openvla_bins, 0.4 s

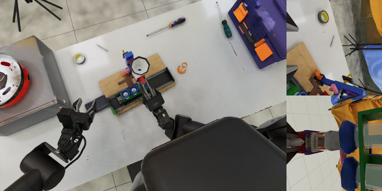R 2 -55 709, -46 -86 -24, -85 50 -15, 17. L -242 30 710, 11 -73 68, 99 12 -2, 57. Camera 893, 0 -19 -98

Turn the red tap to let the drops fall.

128 128 128 134 136 127 38 128 128 128 128 128 128 138
